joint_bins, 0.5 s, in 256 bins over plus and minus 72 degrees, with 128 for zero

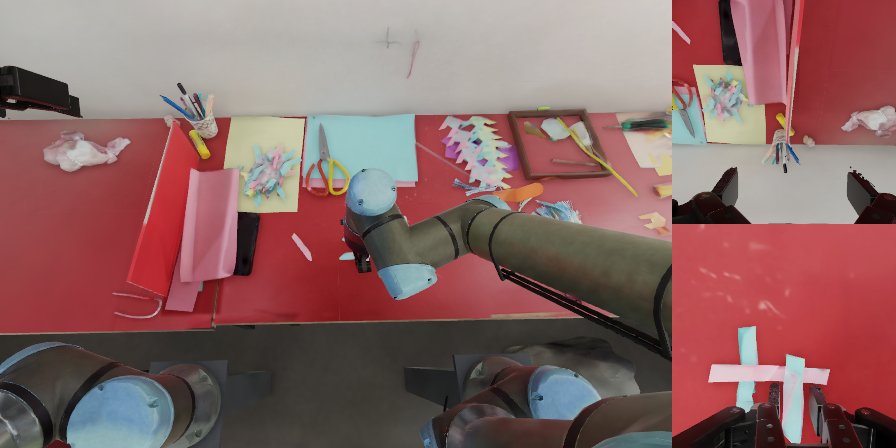R joints 113 -82 136 -144 -90 -72, 308 -47 17, 0 0 -100, -100 -9 0, 27. L joints 72 -127 111 -103 -82 -16, 371 377 438, 49 0 -87, 0 100 0, 87. Camera 70 14 758, 39 -1 -92, -2 -100 1

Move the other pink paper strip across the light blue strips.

132 124 120 140 128 148 76 128 128 128 128 128 128 255
